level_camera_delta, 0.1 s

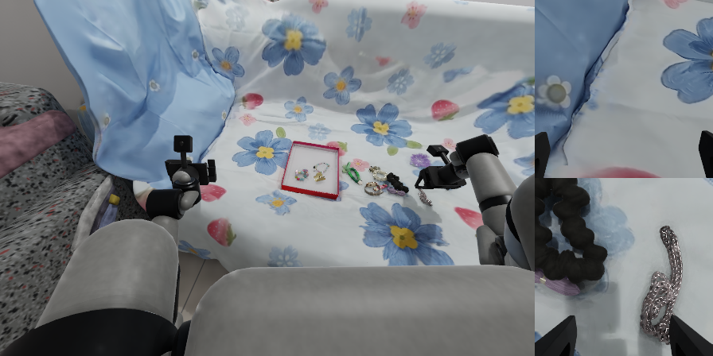R 558 532 473, -1 93 36, 100 0 2, 55. L -216 436 477, -2 37 93, 100 0 2, 89. Base. Camera 617, 0 72 69, 100 -1 0

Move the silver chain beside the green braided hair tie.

R511502498499499500499 L500500500500500500500 B500500500
